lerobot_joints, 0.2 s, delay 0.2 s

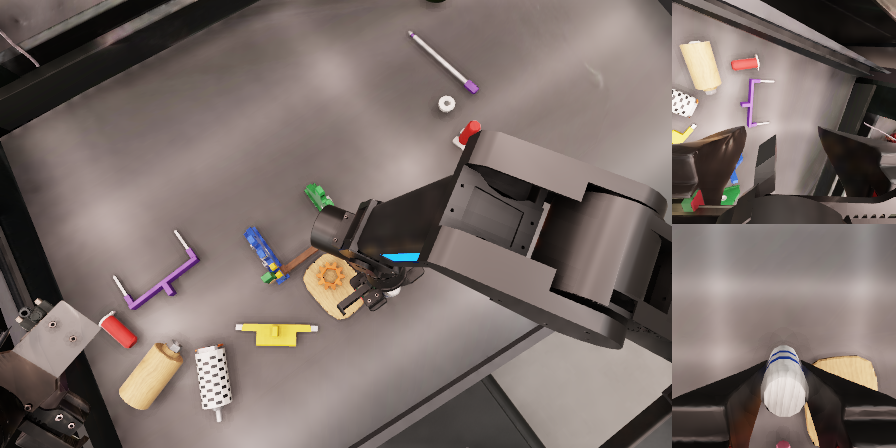R joints 29 161 86 -28 -8 28, 276 -63 58, -27 1 -96, -1 100 1, 27. L joints 7 112 66 -14 0 87, 444 312 312, 46 6 -88, 87 17 47, 71. Camera 298 22 767, 16 -11 -98, -58 -81 -1
{"right_j1.pos": 29.1, "right_j2.pos": 160.9, "right_j3.pos": 86.2, "right_j4.pos": -27.7, "right_j5.pos": -8.3, "right_j6.pos": 28.2, "right_grip.pos": 32, "left_j1.pos": 7.2, "left_j2.pos": 112.0, "left_j3.pos": 66.1, "left_j4.pos": -14.5, "left_j5.pos": 0.0, "left_j6.pos": 87.2, "left_grip.pos": 85}

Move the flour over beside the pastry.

{"right_j1.pos": 29.5, "right_j2.pos": 161.0, "right_j3.pos": 85.5, "right_j4.pos": -25.8, "right_j5.pos": -7.6, "right_j6.pos": 29.0, "right_grip.pos": 0, "left_j1.pos": 7.2, "left_j2.pos": 112.0, "left_j3.pos": 66.1, "left_j4.pos": -14.5, "left_j5.pos": 0.0, "left_j6.pos": 87.2, "left_grip.pos": 85}
